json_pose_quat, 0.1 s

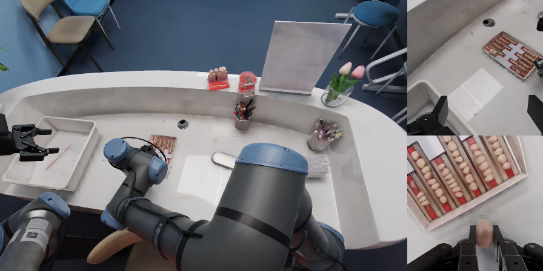R 307 107 29, 0 0 -100, -48 -88 0, 20. L 340 382 274, 50 -50 -71, -71 -71 -1, 88. Camera 89 -236 869, 48 14 -86, 15 -99 -7
{"right": {"position": [0.307, 0.107, 0.029], "rotation": [0.001, 0.968, -0.249, 0.001], "gripper": 0.020}, "left": {"position": [0.340, 0.382, 0.274], "rotation": [0.143, 0.853, -0.356, 0.355], "gripper": 0.088}}

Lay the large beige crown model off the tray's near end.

{"right": {"position": [0.294, 0.100, 0.024], "rotation": [0.000, 0.968, -0.249, 0.001], "gripper": 0.000}, "left": {"rotation": [0.143, 0.853, -0.355, 0.355], "gripper": 0.087}}
